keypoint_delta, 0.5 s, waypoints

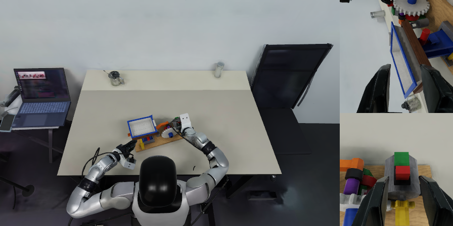R 82 947 592, -25 55 79, 95 -1 31, 32. L -150 883 431, 59 35 72, -34 92 -17, 30. Camera 1068, 2 82 57, 100 -2 0

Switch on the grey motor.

R497508513494497500502497503 L500500500499504499502496501
